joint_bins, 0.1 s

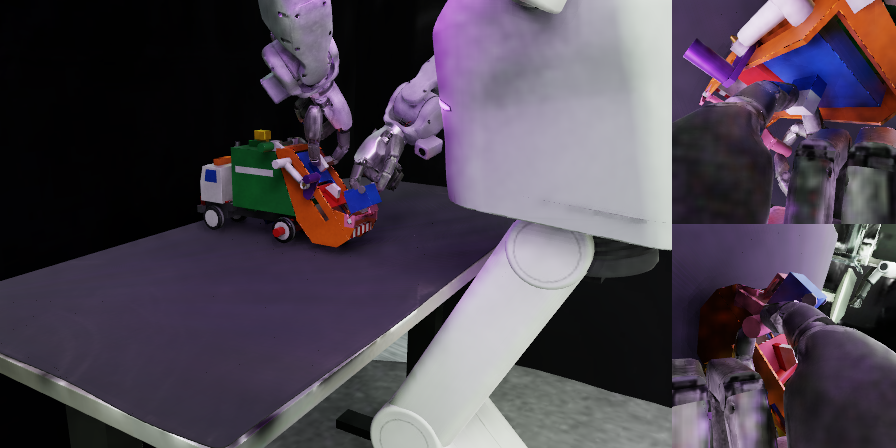R joints 96 -48 -36 101 -40 2 -5, 349 -63 95, -46 70 -55, -79 -4 61, 12, tips -36 -85 195, -33 -103 194, -18 -75 99, 1 -78 91, 19 -87 80. L joints 124 -19 -52 97 -123 -15 12, 421 8 150, 34 2 -94, 4 -100 -1, 10, tips -39 86 193, -38 104 193, -17 75 101, 3 76 93, 21 82 84. Camera -227 922 338, 54 -80 -26, -83 -56 0

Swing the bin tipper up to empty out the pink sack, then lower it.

128 127 128 129 128 127 128 0 128 128 128 128 128 128 128 128 128 128 128 128 128 128 128 128 128 128 128 128 128 128 0 128 128 128 128 128 128 128 128 128 128 128 128 128 128 128
